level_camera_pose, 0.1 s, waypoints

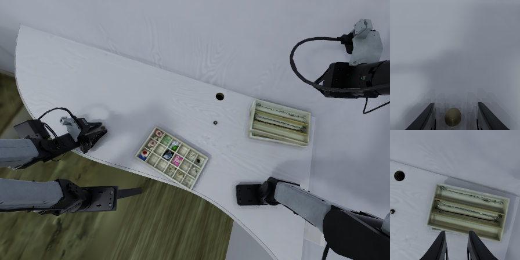R 338 355 233, 1 88 47, 100 -1 -1, 20. L -306 651 196, 67 44 59, 66 -1 -75, 35. Camera 668, 7 95 29, 100 -7 0
R584589308501588547600499499020 L423663299567544559566499425035

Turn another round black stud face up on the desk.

R585589308501589546600499500019 L423665300567544560567501426029
